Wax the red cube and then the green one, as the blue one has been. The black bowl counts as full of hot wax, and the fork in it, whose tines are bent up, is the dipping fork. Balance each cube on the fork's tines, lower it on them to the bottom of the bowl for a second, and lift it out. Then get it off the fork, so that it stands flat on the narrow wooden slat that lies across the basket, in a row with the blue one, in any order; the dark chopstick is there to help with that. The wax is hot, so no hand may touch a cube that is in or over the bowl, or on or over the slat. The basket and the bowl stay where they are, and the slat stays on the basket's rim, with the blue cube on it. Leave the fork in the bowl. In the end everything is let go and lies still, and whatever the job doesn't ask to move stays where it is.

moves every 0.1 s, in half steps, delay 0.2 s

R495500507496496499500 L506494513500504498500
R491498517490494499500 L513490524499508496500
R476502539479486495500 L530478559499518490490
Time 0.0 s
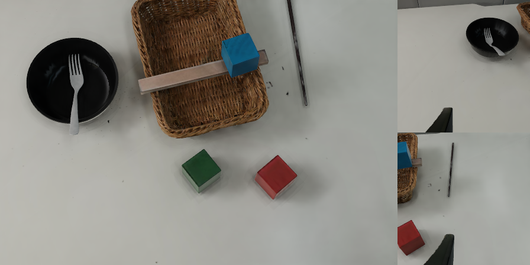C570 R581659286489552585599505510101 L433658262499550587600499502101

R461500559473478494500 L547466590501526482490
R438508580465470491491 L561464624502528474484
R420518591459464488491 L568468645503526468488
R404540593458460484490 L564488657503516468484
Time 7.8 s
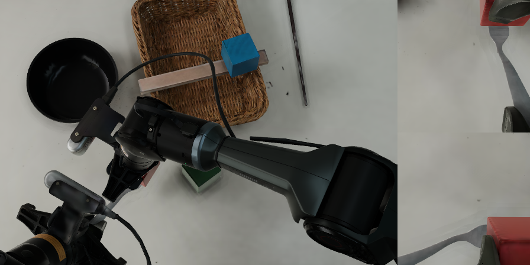C570 R473705315482598510550500587049 L461697288525586544587500451016

R500514502
R500514502
R500514500
R500512502
R500510502
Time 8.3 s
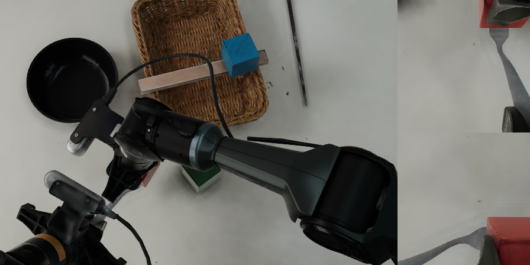C570 R473706315482598510549500587049 L461697288525586544587500451016

R498506502
hold
hold
hold
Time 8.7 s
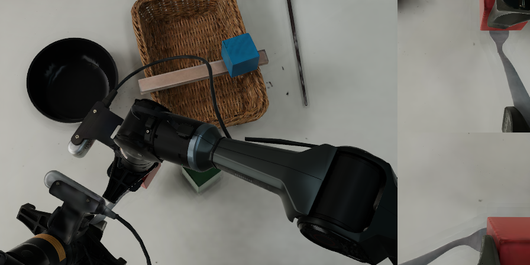C570 R473708315483598509549500587049 L461697288525586544587500451016

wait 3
R502500500500500500524
R502500500500500500524
R502500500500500500516
hold
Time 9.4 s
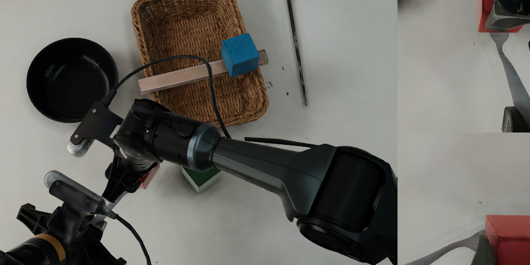C570 R473708315482598510549500587070 L461697288524587544587500451016

hold
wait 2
R509494495
R515488492
R534474487
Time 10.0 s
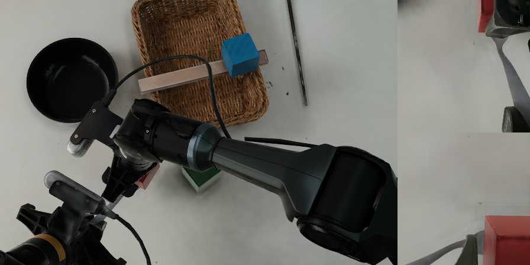C570 R473708315483598510549500587071 L461697288524587544587500451016

R547458481498502502500
R574450491496512501500 L500492502
R593446501492522501500 L499484504500498498490
R615458529488534498500 L496466512500494498490
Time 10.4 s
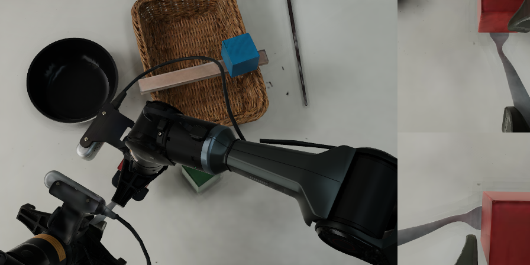C570 R480702312483598509550501587071 L461697288525587544587500451016

R627472547484544496500 L493450517500490498490
R636490562483548493487 L483444536500482498490
R641502569483550493487 L470446550500476498490
R641510571485550494482 L457460573500470500490
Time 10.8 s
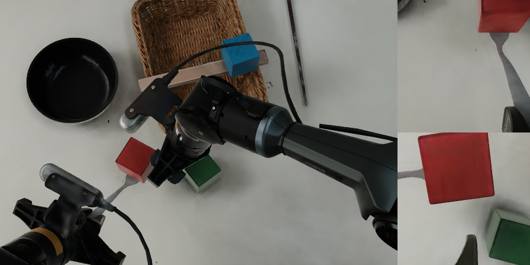C570 R499696320485599507567505574066 L460691291524586545589499455016

R639514573487550494488 L449476588500468500490
R637518571487550494483 L443492599498466502490
R635520570486550496488 L438498604498466502490
R632532568488550496484 L440506604498470500490
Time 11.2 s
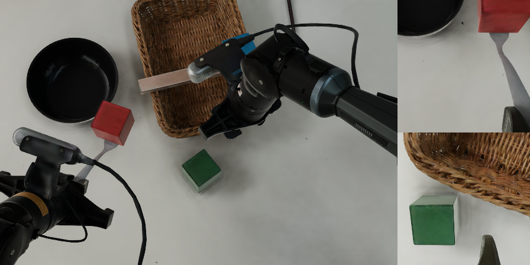C570 R521698333489599505586507551043 L452685305516586549596499471016

R628544567488550496489 L441510600500472500490
R609562556486546496489 L451520584502480500490
R591574552486542496493 L462524569502484500490
R561562541492532499495 L477524547502490500490
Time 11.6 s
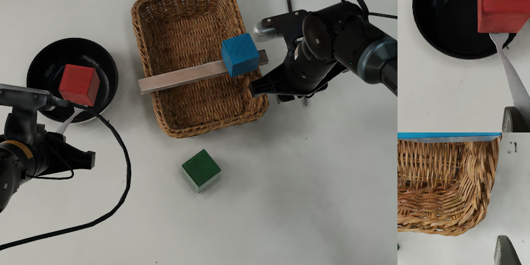C570 R543703345492600502597507525025 L442687320507587550599499488016

R538548532496522499500 L485522530502494500490
R518528517498512502500 L493512517
R505514509498506502500 L497504510
R499508504 L499500508
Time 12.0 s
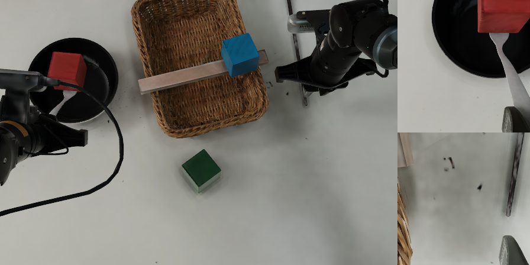C570 R551712350493600500599506511021 L440691325505587550600499492016

R498506502 L499500506
R500506500 L499500506
R500506500 L499500506
L499500504
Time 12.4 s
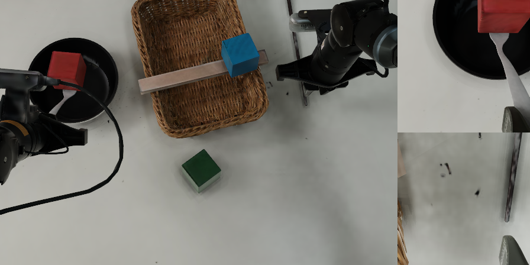C570 R551712351493600500599507510021 L440691326505586550600499492016

hold
hold
hold
hold
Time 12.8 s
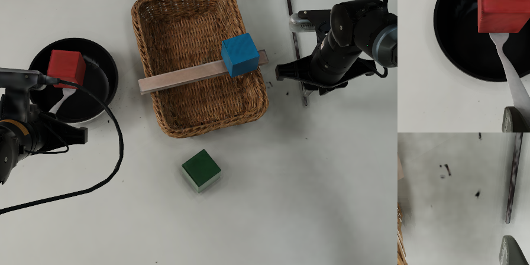C570 R551713351493600500599507510021 L439691326505586551600499492016

R500508502 L500508502
R497516504 L500518502
R497536510 L500538502502500500490
R493550517 L500558500
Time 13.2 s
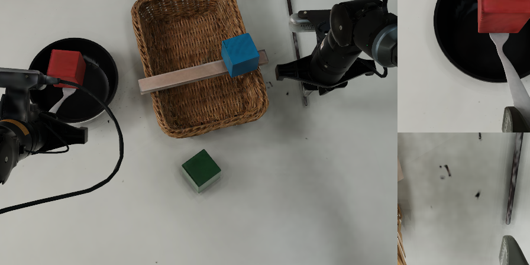C570 R551714351493600499599507510021 L439692327505586551600499492016

R493554519 L499564496
R493550517 L499560494500500500490
R496538514 L499546494
R497528510 L499536494
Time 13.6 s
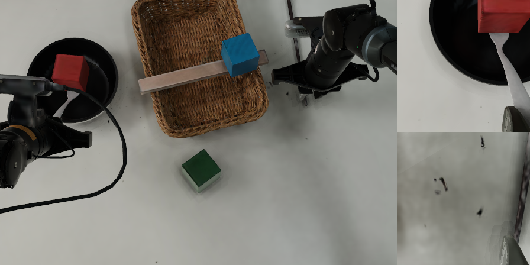C570 R550722353493600498599507509021 L440701327505585552600499492016

R497518506 L499524494
R497512504 L497518493
R497510504 L497512493
R497508504 L497510492
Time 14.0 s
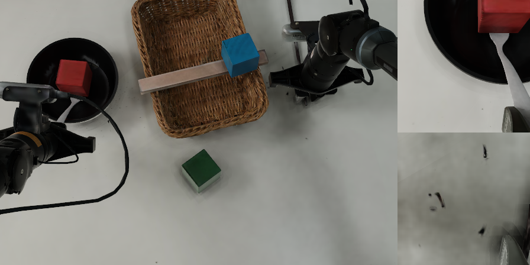C570 R550725353493600498599507509021 L440705328505585553600499492016

R497508504 L499508490
R497508504 L499508490
R497508504 L497508490
R497508504 L497506492
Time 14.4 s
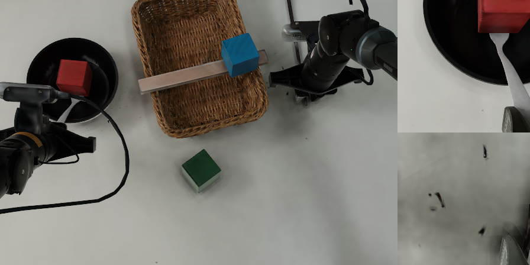C570 R550725353493600498599507509021 L440705328505585553600499492016

R499508504 L499506492
R499508504 L499504496
R497508504 L500502498
R499508504
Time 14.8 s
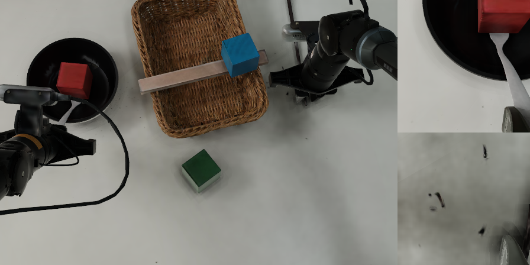C570 R550725353493600498599507509021 L440706327505585552600499492016

R499508504
R500504502500500500480
R500502500500500500480
R498502498500500500492
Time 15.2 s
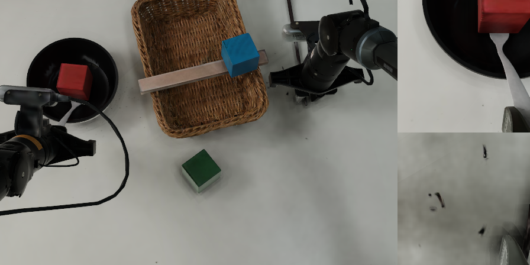C570 R550725354493600498599507508008 L440706327505585552600499492016

hold
R500494498
R500488498500496500500
R511472496502484500497
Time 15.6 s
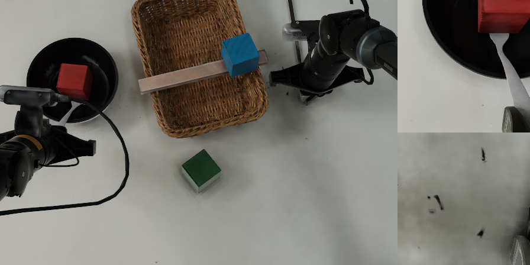C570 R550725354493600499599507508004 L440706327505585552600499492016

R519456497504474501497
R533436495508454501497 L500490500
R544428488510442501497 L500480500
R553428483512430500497 L500456500
R555428482514424500497 L500432502502500500490
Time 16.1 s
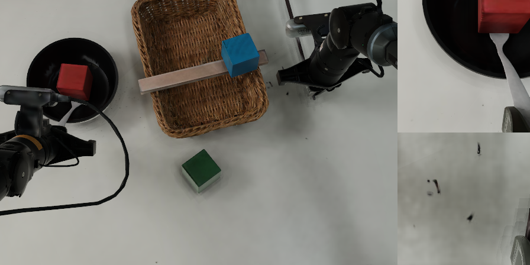C570 R554718354492600501596508527004 L440706327505586552600499492016

R556430480514420500497 L508408503504502501490
R556430480514420500497 L514396502504504499490
R554434478514420498497 L540402500502508498490
R552438475514420498497 L567410498500512500490
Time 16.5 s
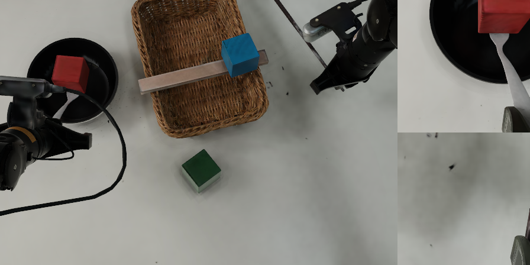C570 R563707353490599505577505564004 L440694327505585553600499492016

R544448474515420496497 L606434497498512500490
R538454473513420494497 L628450498496512499490
R523468481512420490497 L650468500496504499490
R510480487508422485497 L661486501
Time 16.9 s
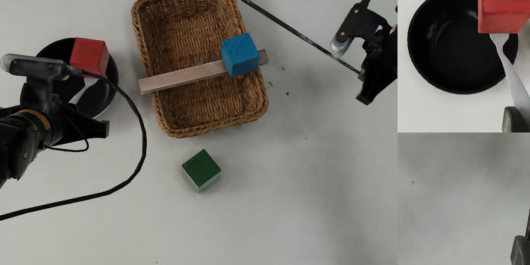C570 R572698351488599509543497590004 L455682328509585552599499484016

R490494499507430481497 L664496500496486501490
R478500509507438479497 L660498499496476501490
R471504518507454483497 L640494498498464502490
R471510518506468487497 L620494495500460500490
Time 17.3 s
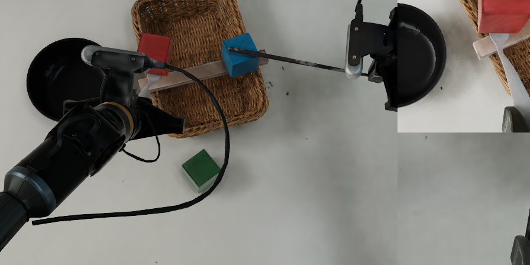C570 R572696350492599509506491599004 L483681329508586551599498487016

R482508512503482492497 L580494493500464502490
R491504507503490494497 L549494495502470502490
R497500506503494496497 L519494497501480504490
R497498504 L502494498501488504490
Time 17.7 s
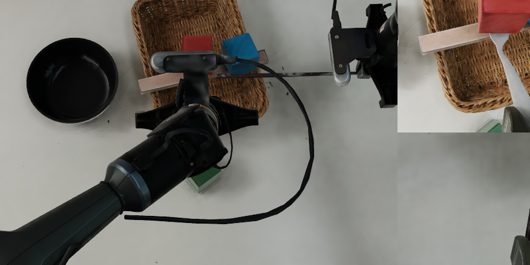C570 R568697352495599509494491599004 L501682328500586551600497505016

R497498504 L494492499501494504490
R496500501 L492492499
L494492499
L494492499
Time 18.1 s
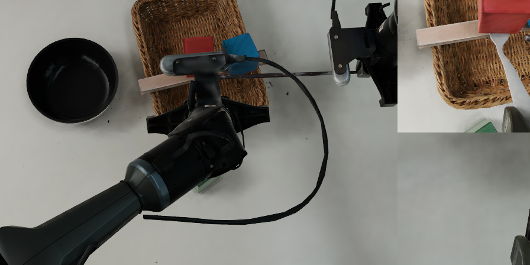C570 R568697352496599510493490599004 L502682328497586551600498509016

L496494499
L498496498
hold
hold
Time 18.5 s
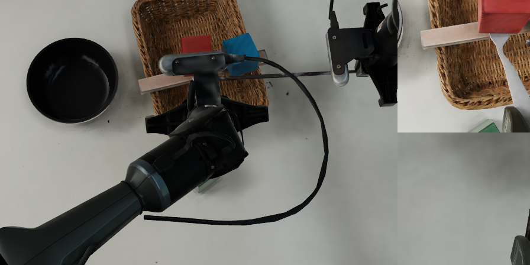C570 R568697352496599510492490599004 L501681328495586551599499510016

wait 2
L502500502
L503502505498500500490
R490502501 L509510507494500499490
R480502501 L513518510492502501490
R457506502 L511526510490502501490
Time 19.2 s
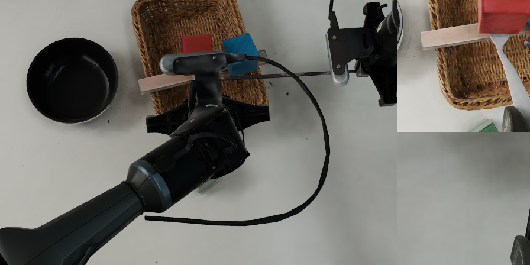C570 R568697352496599510492489599004 L502680329496586552599499510016

R439508505500502498497 L507528507490500501490
R438514509501502496497 L503522505492500501490
R443518514 L504514503494500499490
R466518513501504496497 L500510502
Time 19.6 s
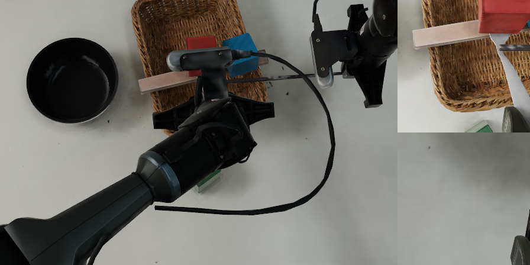C570 R559699352498600510489490599004 L503684330495587548599500510016

R482516514 L498508502
R493508509 L498506502
R499502508 L498506502
R499500506 L500506502
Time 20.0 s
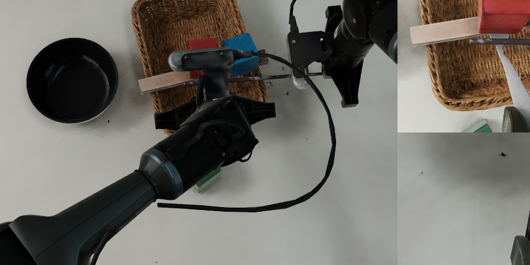C570 R555702354499600510490490599004 L503684330495588547599500511016

R499498504 L500504502
R499498504
R499498504
R499498504
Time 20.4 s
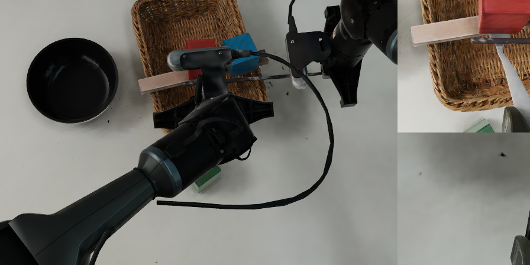C570 R555702354500600510490490599004 L503685330495588546599500511016

hold
hold
hold
hold
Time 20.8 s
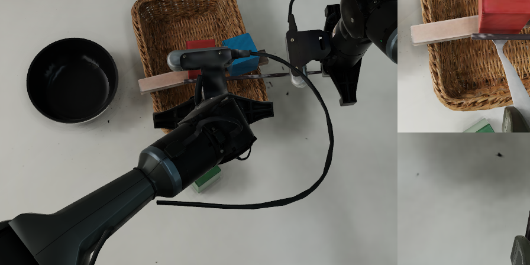C570 R555702355500599510491490599004 L503685330495588546599500511016

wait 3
L503500490
L503498482
L506500456
L510500435
L507494412500502498490
L501492399500504498490
